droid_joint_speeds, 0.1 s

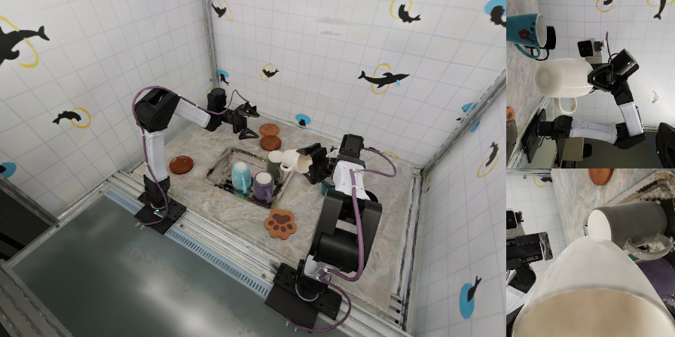R joints 9 80 56 -26 -50 50, 321 -128 202, 31 81 -50, -21 -45 -87, 81. L joints -8 107 58 48 83 -89, 373 90 236, 1 -100 0, 1 0 100, 96. Camera -249 -264 783, 58 34 -74, 51 -86 0

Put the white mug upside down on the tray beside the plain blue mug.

[0.20, 1.03, 0.08, 1.66, -0.62, 1.28, 0.33, 0.00, 0.00, 0.00, 0.00, 0.00, 0.00, 0.00]
